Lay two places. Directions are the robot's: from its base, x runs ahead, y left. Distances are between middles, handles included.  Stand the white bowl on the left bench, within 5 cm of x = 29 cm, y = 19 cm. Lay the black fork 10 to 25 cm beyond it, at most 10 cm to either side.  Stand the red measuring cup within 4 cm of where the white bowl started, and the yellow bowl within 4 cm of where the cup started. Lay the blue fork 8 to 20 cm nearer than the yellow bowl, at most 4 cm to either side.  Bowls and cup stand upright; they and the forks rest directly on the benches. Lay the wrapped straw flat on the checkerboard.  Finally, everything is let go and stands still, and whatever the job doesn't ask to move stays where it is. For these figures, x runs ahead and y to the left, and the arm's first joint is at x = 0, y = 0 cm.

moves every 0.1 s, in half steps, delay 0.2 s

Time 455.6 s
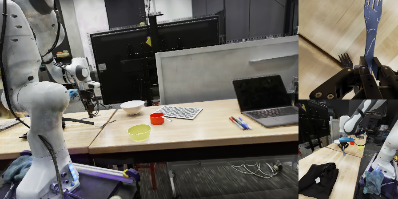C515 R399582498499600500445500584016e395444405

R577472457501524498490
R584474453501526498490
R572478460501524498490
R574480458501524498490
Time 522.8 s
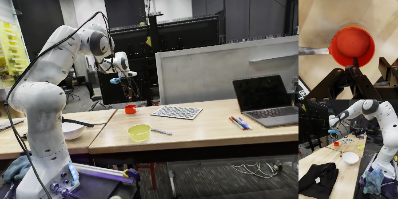C515 R452579559504600496455505589040e427477449

R501486404497498501500
R503490398
R502490415
R503488413500500500500
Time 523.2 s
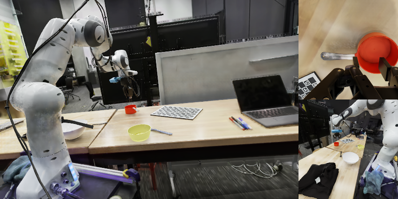C515 R454577546505600492454509589040e426468441

R503488411
R504488403500498500500
R503488419
R503488417500498500500
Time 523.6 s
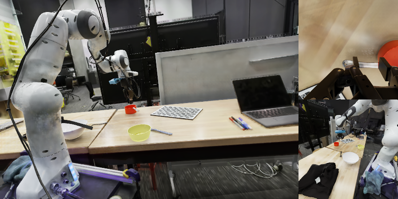C515 R456578533505599490455511588040e424462434

R504486415
R506486409503500499500
R507486425
R508484421503500499505
